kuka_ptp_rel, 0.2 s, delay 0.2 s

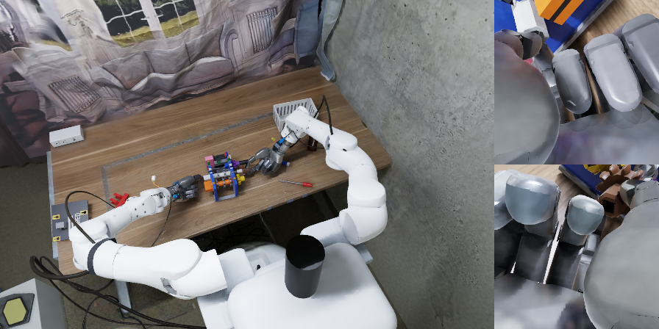R joints 7 -32 -79 -45 59 -62 55, 509 -87 68, -25 97 2, 30 6 95, 17, tips -46 -152 230, -45 -179 230, -8 -128 156, 13 -124 144, 20 -139 139. L joints -18 60 116 -95 -101 5 0, 537 99 67, 4 -100 -8, 26 9 -96, 0, tips -43 167 216, -45 171 217, -16 144 139, 0 148 130, 17 150 127. Camera -195 170 1238, 52 -19 -83, -34 -94 0

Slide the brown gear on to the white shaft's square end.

R: PTP_REL {A1 0.02, A2 0.31, A3 -0.12, A4 0.62, A5 -0.24, A6 0.18, A7 0.23}
R: GRIP(0.0)
